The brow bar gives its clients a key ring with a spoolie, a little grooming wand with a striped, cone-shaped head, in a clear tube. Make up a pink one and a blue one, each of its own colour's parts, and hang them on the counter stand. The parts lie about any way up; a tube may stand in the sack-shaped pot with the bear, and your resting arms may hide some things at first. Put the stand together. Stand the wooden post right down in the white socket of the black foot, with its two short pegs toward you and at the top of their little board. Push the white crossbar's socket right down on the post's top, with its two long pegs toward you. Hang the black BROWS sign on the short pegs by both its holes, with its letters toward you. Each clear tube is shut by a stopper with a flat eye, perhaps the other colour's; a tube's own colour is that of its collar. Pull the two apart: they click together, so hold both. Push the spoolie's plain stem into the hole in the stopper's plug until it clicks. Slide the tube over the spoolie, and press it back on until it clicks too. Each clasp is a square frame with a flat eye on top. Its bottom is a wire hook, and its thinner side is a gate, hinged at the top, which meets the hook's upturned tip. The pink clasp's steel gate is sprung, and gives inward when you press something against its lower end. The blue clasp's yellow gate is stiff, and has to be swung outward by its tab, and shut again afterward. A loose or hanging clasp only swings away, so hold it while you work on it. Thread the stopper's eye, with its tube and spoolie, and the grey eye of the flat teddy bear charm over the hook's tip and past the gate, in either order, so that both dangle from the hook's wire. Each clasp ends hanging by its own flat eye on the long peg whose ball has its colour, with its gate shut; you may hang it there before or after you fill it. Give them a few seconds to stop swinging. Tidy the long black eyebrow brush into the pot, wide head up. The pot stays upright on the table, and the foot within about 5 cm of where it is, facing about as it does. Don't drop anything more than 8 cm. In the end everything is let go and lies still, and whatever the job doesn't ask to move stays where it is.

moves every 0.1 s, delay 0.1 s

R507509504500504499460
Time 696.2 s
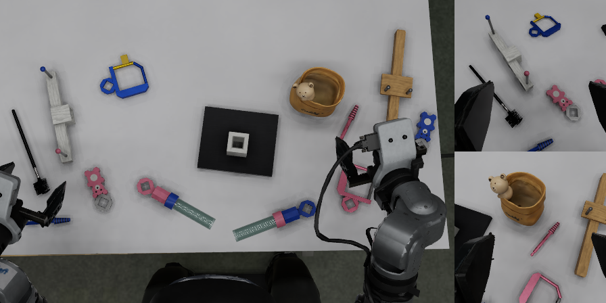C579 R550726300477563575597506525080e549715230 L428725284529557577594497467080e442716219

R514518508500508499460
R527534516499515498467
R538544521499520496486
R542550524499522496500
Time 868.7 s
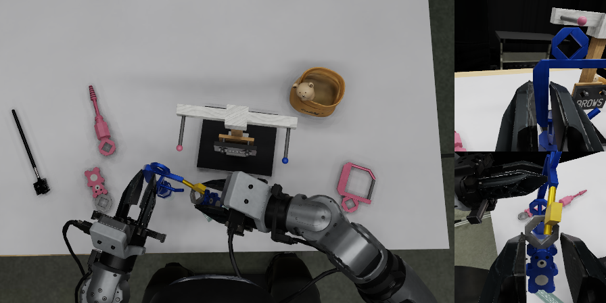C579 R487718274412542523529509595027e559709235 L470716283533490594593489466013e445709196

L504497498
L503498498
hold
hold
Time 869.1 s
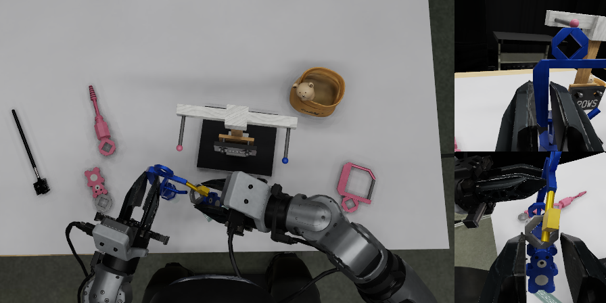C579 R487717274412542523529508595027e559709235 L471716282533489594593488465013e445708195

hold
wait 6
R498502501
R497505501500501500490
R497506502
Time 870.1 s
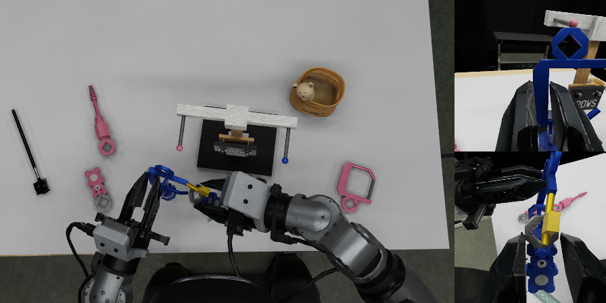C579 R486717274411541522528509596027e559709235 L471716282533489594593488465013e445708195

R497507503
R496508502
R495507502
R495506502
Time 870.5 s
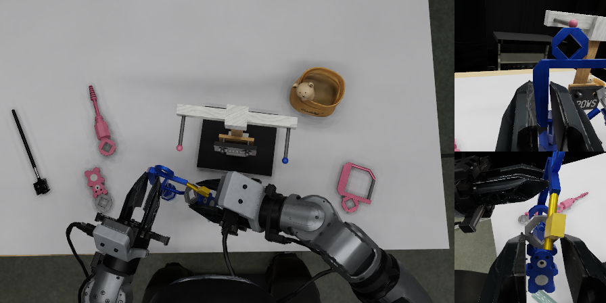C579 R485719275412541523529509595027e557710235 L471716282533489594593488465013e445708195

R495507502
R496507502
R495507503500501501490
R495507503501501502490
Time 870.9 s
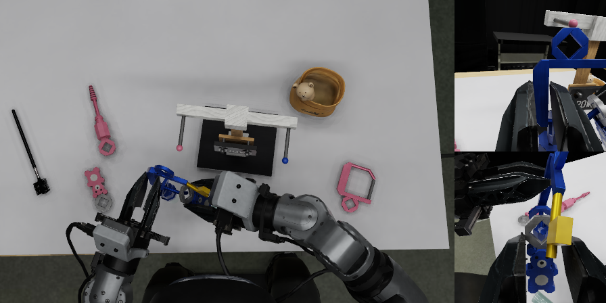C579 R483721275412541523529509595027e556710235 L471716282533489594593488465013e445708195

R495506502
R495507501502501504490
R495507501503502507490
R495506502503502508490
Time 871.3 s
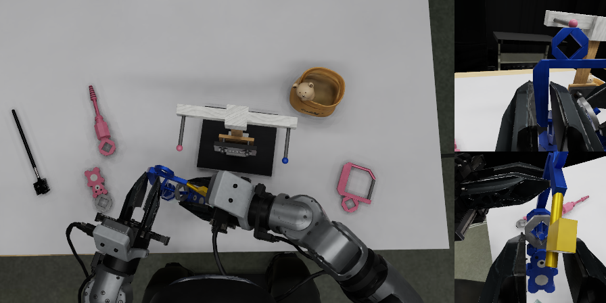C579 R481722276410535526531508595027e555711233 L471716282533489594593488465013e445708195

R494505501504502510490
R493505501505502512490
R495503500504502509490
R496504499505502509490
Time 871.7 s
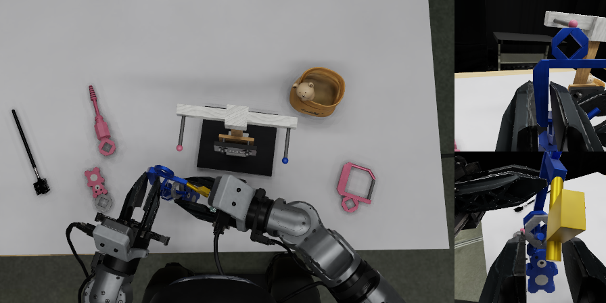C579 R479723277408523531533508594027e553713228 L471716282533489594593488465013e445708195

R497505498505502511490
R497505498504501509490
R498503497502500504490
R499503497
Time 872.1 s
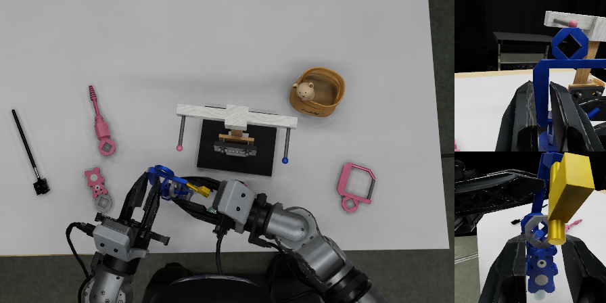C579 R479724278407512534534506594027e551714225 L471716282533489594593488465013e445708195

R499503496
R499503496
R499503496
R499502498
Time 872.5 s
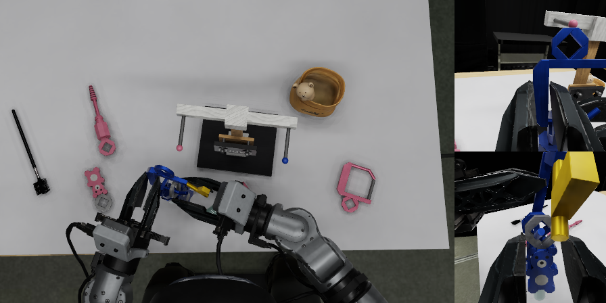C579 R479724277407512533534507594027e551714225 L471716282533489594593488465013e445708195

R499501498
hold
hold
hold
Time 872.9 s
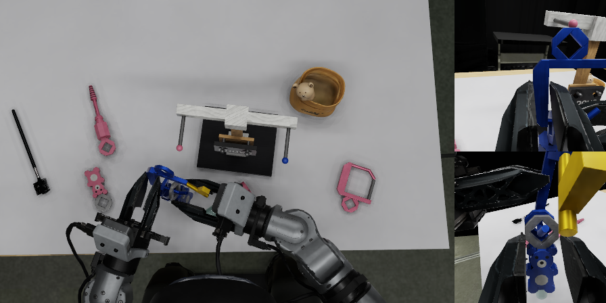C579 R478725277406512533534507594027e551714225 L471716282533489594593488465013e445708195

hold
R500499500500500500514
R500499501500500500512
R500499501500500500510
hold
R510499498
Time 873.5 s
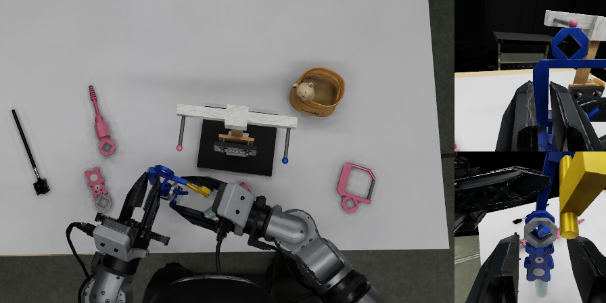C579 R479725276406513533534507594037e553714224 L471716282533489594593488465013e445708195

R519498494
R526496492 L498499499497500501490
R526493492 L495499498494499502490
R521488489501494499490 L493498498492499503490
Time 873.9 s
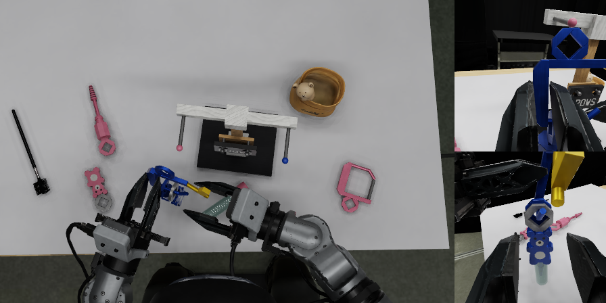C579 R486725274407514533534507594037e557711222 L471716281534493594593488465013e444707194

R516483486501489496490 L492497499491499503490
R517476477500480491494 L494497500494499502490
R519470470500474487500 L496498501
R522466466500470485500 L497499502
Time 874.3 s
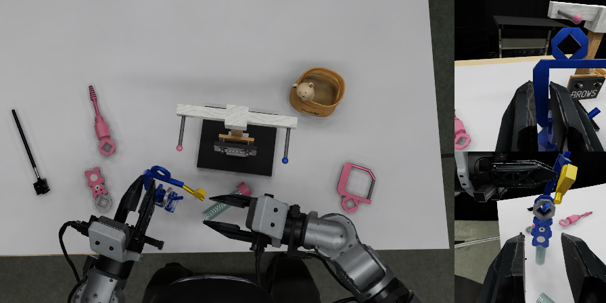C579 R492718266404523513514503599028e565704224 L470715281534501594594488467013e442704193

R521465465500469485500 L498499501
R519469471503470485500 L498499501
R517472477505471484500 L498498501
R511479490510474484500 L498499501
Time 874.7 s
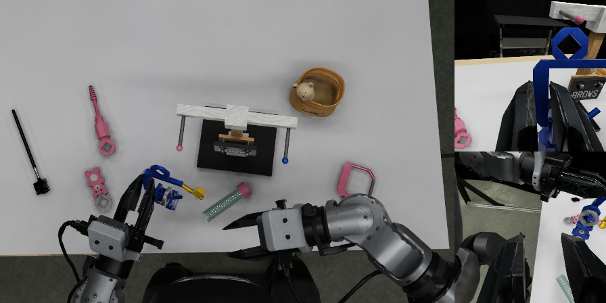C579 R498706255414544475471498596028e573692238 L469715281533501594594488467013e442704193

R508484500514476484500
R501492513519479485500
R497499524523483485500
R491504535526486488500
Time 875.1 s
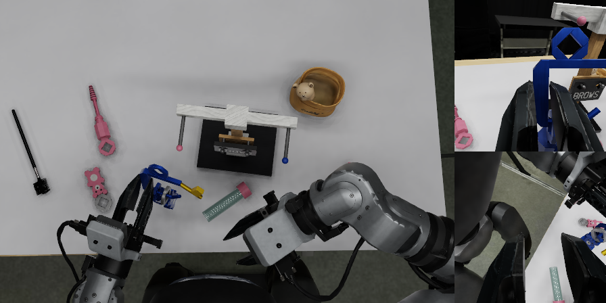C579 R498701256430562465445484582028e569685251 L469715281533501594594488468013e442704193

R489506540527488489500
R487506544529488490500
R487505545531488490500
R489503540526490492500
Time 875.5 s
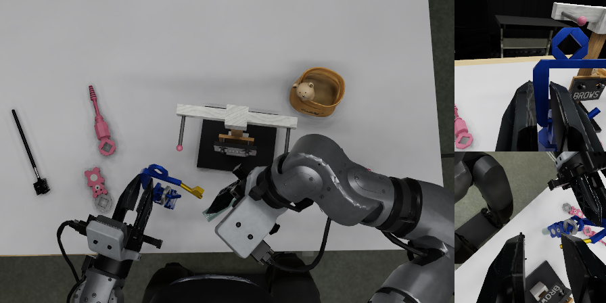C579 R493704267445580477427467560028e561681262 L469715281533501594594488468013e442704193

R492502534521493494500
R497499523512498497500e495486506
R500497515506501499500e500488502
R501495510502503501500
